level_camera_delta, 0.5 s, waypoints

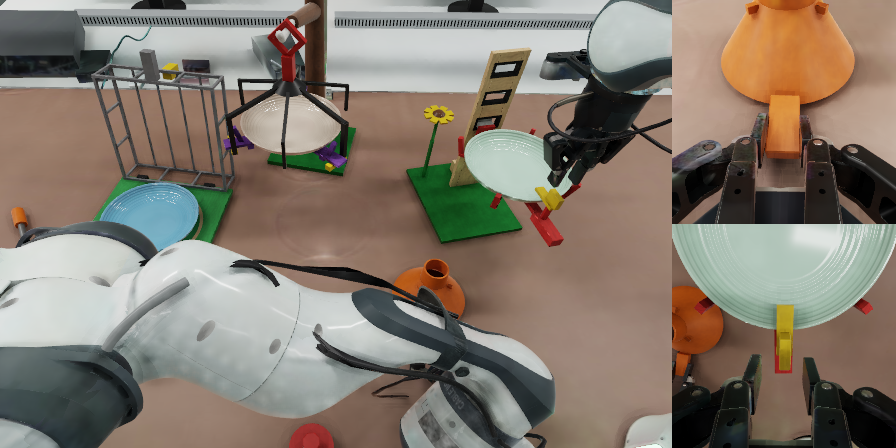R 381 466 502, 1 100 0, 97 -1 23, 30. L 201 713 335, -4 55 83, 100 1 5, 24. Camera 728, 2 76 65, 100 -3 0

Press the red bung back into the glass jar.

R500500500500500500499 L499499498501501500525
